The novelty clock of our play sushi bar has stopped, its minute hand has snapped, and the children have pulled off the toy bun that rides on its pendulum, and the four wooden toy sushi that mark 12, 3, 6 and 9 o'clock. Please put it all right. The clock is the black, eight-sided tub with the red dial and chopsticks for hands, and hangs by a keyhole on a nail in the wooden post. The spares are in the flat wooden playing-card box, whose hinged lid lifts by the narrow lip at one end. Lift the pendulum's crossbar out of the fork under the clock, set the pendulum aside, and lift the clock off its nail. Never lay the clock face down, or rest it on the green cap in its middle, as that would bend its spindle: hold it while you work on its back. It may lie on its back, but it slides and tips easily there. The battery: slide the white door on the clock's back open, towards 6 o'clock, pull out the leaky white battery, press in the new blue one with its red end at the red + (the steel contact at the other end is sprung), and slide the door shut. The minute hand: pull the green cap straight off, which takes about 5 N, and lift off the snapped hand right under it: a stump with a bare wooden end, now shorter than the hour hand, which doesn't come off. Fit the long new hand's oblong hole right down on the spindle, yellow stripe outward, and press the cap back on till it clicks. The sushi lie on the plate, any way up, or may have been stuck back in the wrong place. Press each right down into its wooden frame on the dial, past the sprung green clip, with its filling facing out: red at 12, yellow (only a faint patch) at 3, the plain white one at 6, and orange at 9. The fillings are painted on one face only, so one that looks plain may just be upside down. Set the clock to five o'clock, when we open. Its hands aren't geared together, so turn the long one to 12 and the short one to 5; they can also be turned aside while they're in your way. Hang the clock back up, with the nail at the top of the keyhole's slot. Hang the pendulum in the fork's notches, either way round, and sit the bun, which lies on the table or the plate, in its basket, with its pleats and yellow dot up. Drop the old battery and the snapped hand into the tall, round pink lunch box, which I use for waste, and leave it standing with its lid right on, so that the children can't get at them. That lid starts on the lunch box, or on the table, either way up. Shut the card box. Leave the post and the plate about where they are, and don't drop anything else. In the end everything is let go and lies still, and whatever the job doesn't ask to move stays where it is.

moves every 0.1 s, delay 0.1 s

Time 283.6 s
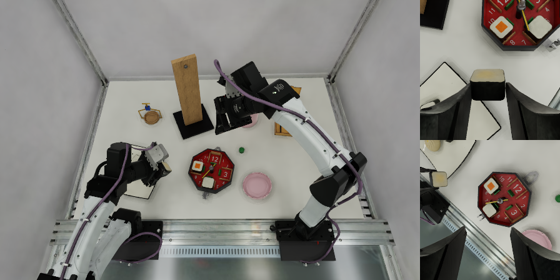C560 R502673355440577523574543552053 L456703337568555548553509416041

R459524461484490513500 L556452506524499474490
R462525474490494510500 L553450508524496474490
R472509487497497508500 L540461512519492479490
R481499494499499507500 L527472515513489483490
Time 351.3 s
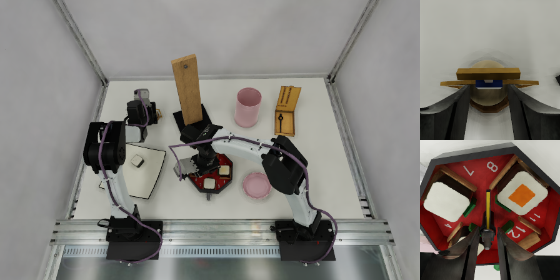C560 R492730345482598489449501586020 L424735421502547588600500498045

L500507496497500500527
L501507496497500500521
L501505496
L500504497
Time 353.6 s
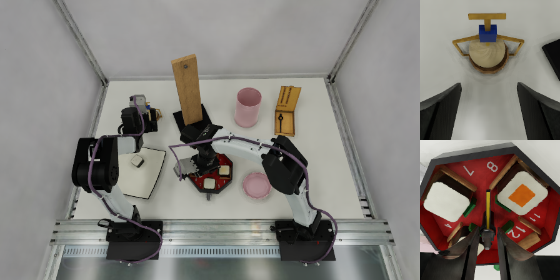C560 R492730345482598489449501586020 L424728405502549587600499498071

L499490480
L499497488
L499505488
L499505489
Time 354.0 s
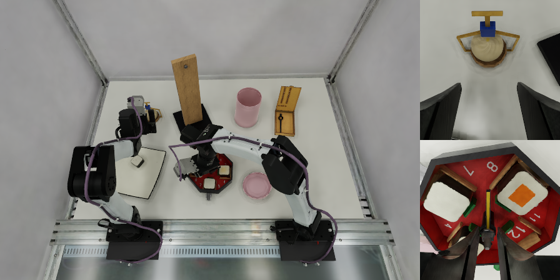C560 R492730345482598489449501586020 L424724402502548588600499498071

L499504489
L499504489
L499504489
L499504489
L499504489
L499502491
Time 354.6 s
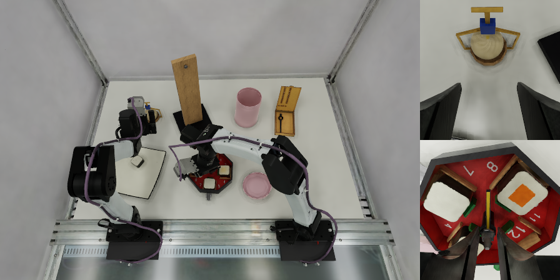C560 R492730345482598489449501586020 L424725400502549587600499498071

L499497495
L499495499
L499496500
L499498500
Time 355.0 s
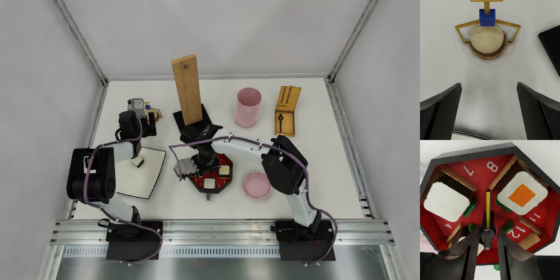C560 R492730345482598489449501586020 L424725399502550587600499498071

L499498500
L499498500
L499498500
L499498500
L499497500
L499497500
L499498500
L499498500
L499498500
R500500500500500500514 L499498500501499500460
R500500500500500500513 L499498500501499500460
R500500500500500500512 L499498500501500500468
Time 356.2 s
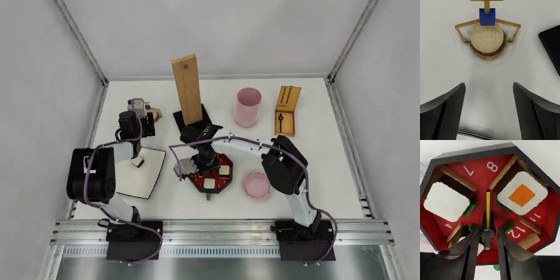C560 R492730345482598489449501586030 L424725399502550587600499498033

L499497501501499500495
L499497501
L499497501
L499497501
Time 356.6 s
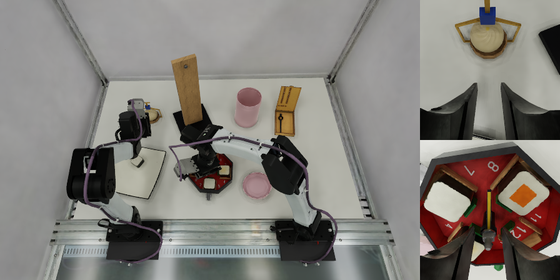C560 R492730345482598489449501586031 L424725399502550587600499498029

L499497501
L499497501
L499497501
R495493504501500503500 L499498501
R491488507503500504500
R491488506502500504500
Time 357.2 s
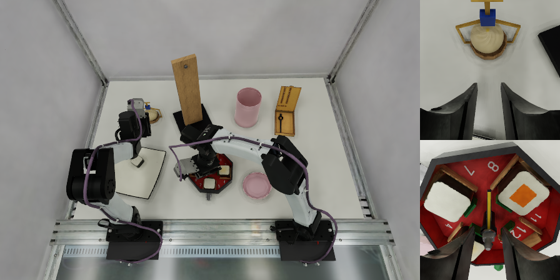C560 R492730345482598489449501586031 L424725399502550587600499498029

R492488506502500504500
R494489505502500503500
R496491503
R497491502
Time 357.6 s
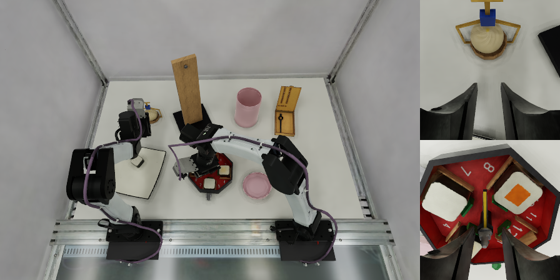C560 R491729346481598489449500586031 L424725399502550587600499498029

R497490502
R497490502
R498490502501500501500
R498482502
R498474502
R499467501500500501500
R502465499
R507465498499506503500
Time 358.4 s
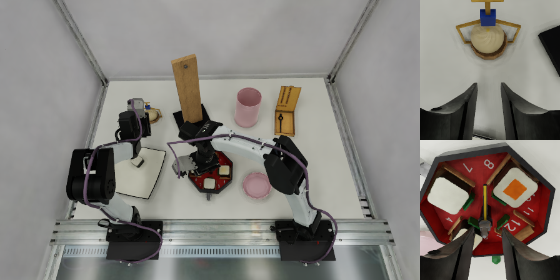C560 R491725346482598489449500586031 L424725399502550587600499498029

R510465499498512506500
R520468500498520511500 L512500494499504501500
R528472500497527516500 L523500487496508502500
R540480500496531518500 L543499476492517504500
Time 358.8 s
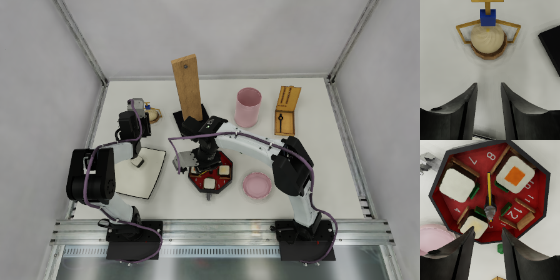C560 R497718344477597490460500591031 L424724399502549587600500498029

R538484502496533521500 L559501465487525506500
R533488502497533523500 L568504457483531509500
R531491501498533523500 L569507452480533510500
R518499502499526520500 L567505452478533510500
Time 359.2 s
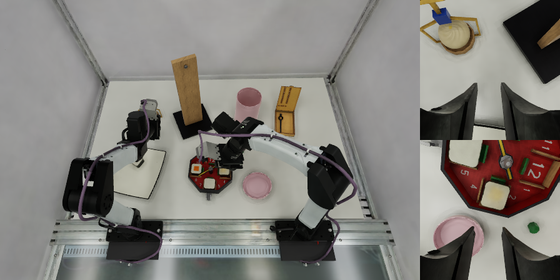C560 R514716342463593497492500600031 L442722389519557580597504475029

R506507504500519518500 L566498454479533510500
R492506507501511514500 L566493455481532510500
R488503507501506510500 L565493452481531510500
R487494509502503509500 L563495449481530510500
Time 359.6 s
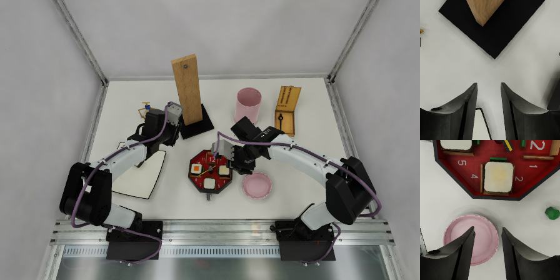C560 R519720341455589502507501600031 L463718379535570563584506446029

R488492508502502508500 L561496449481529510500
R490493506501501507500 L547510457483523509500
R492494506501501506500 L533526465484518508500
R492494506501501506500 L514531475487511507500
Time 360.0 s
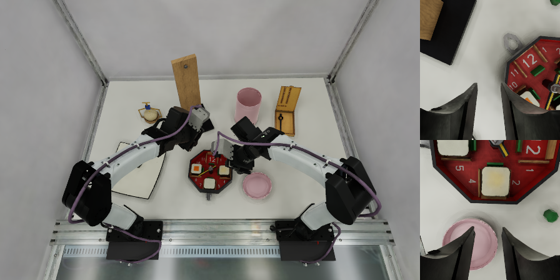C560 R517719342453588503508501600031 L481715367544577546569504427029

R492494506501501506500 L504524484490507505500
R492494506501501506500 L503514489493506503500
R493494506501501506500 L504511490494505503500
R493494506501501505500 L503512490494505503500
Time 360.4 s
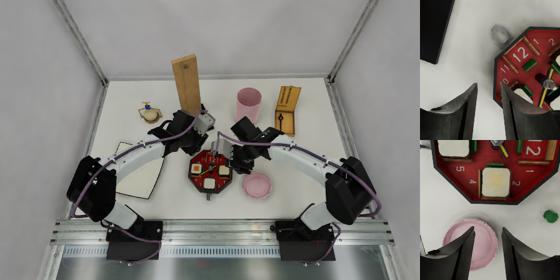C560 R517719342453588503508501600031 L481718366543580542567503426029

R493494506502501505500 L503511490494505503500
R493494506502501505500 L503511491495505503500
R493494506502501505500 L504511491495505502500
R493494506502501505500 L504510491495505502500
R493494506502501505500 L504510492495505502500
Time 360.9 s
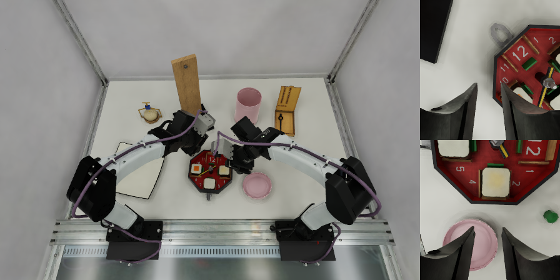C560 R517719342453588503508501600031 L481718366543580542567503426029

R494495505501501505500 L504511491495505502500
R495495504501501504500 L504510491495505502500
R497496502 L504511491495505502500
R498497501 L504510491495505502500
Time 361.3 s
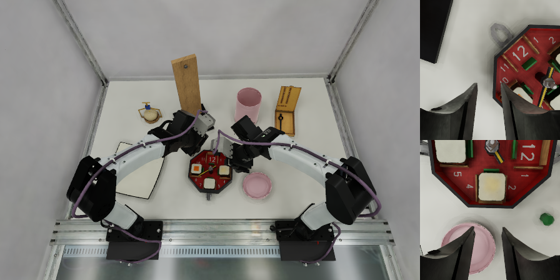C560 R516719343450587504509500600031 L481718366543580542567503426029

R499497500 L504510491495505502500
R499497500 L504511491495505502500
R499498500 L504511491495505502500
R499498500 L504510491495505502500
R499498500 L504510491495505502500
R499498500 L504511491495505502500
R500498499 L504511491495505502500
R500498499 L504511491495505502500
R500498500 L504510491495505502500
L504511491495505502500
L503510492495504502500
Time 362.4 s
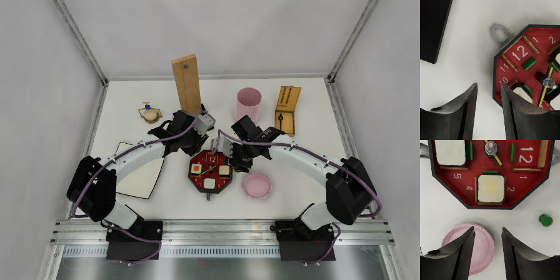C560 R515718343449586505509500600031 L481718365543580541567503425029

L502509493495503502500
L502509493496503502500
L502509494496503502500
L503508494496503502500
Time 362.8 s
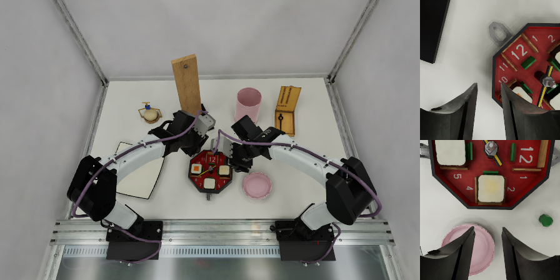C560 R515718343449586505509500600031 L481719365543581540566502425029

L502508494496503502500
L502508494496503502500
L502508495496503502500
L502508495496503502500
L503508494496503502500
L503507494496503502500
L503507494497503501500
L502507495497503501500
L502506495497503501500
L503507495497503501500
L503507495497503501500
L503506495497503501500
L503506495497503501500
L503506495497503501500
L503506495497503501500
L503506495497503501500
L502506495497502502500
L502505496497502502500
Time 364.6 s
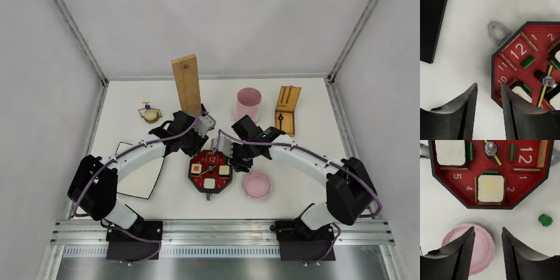C560 R515718343449586505509500600031 L481720365543582538565501424029

L501503497
L502499499
L502498500
L502497501
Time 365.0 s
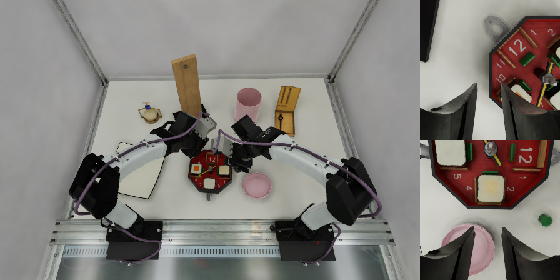C560 R515718343449586505509500600031 L481721363542583536564501424029

L502497501
L502497501
L502497501
L502497501
L502497501
L502497501
L502498501
L502498501
L504508502501500499500
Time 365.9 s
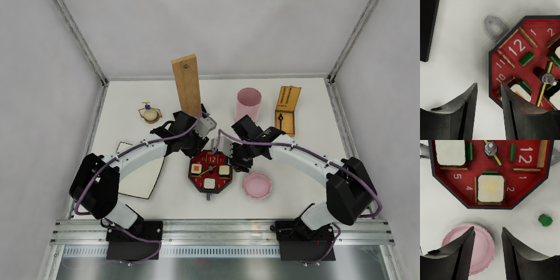C560 R515718343449586505509500600031 L481721364542583536564501423029

L505518503501500498500
L504519503
L503524502
L502524501
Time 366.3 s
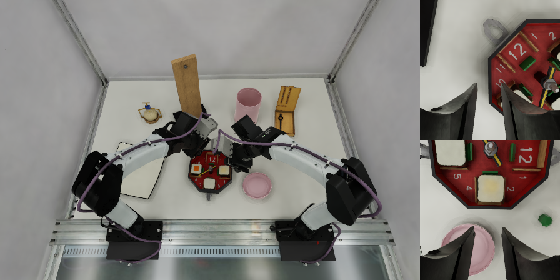C560 R515718343449586505509500600031 L482725364542583536564500423029

L502519502502500498500
L501519501
L501516501
L501515501
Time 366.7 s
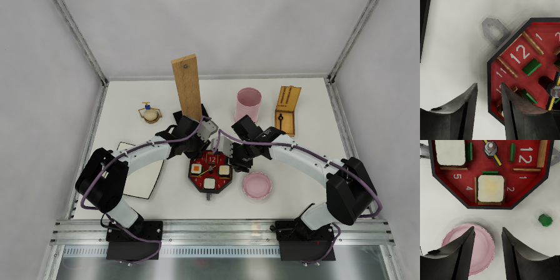C560 R515718343449586505509500600031 L482729365543583536564500423029

L500513500
L499513499
L499513499
L499515499
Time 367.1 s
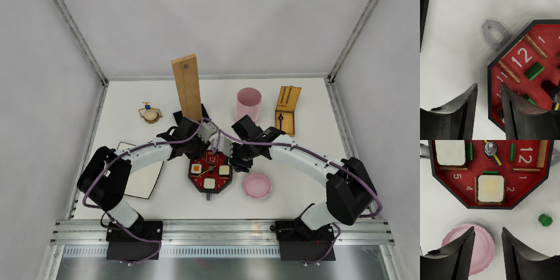C560 R515718343449586505509500600031 L483731365544582537564501423029

L498516498
L498513498
L498510498
L498507499
